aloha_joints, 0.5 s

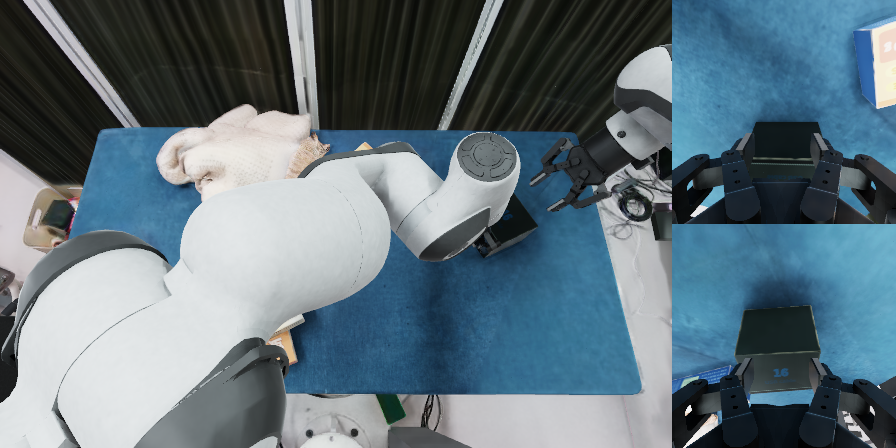R joints -42 37 19 -93 10 103 -6, 550 -423 132, -24 49 -83, -92 -40 3, 51. L joints -25 34 -23 -105 12 150 145, 477 -266 123, 9 -23 -97, 89 45 -3, 51. Camera 188 -13 874, 37 0 -93, 1 -100 0
[-0.435, 0.602, -0.395, -1.834, 0.213, 2.618, 2.538, 0.60, -0.725, 0.651, 0.338, -1.627, 0.168, 1.793, -0.101, 0.60]

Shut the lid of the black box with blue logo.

[-0.456, 0.629, -0.382, -1.797, 0.247, 2.617, 2.543, 0.61, -0.723, 0.698, 0.336, -1.589, 0.156, 1.804, -0.138, 0.60]
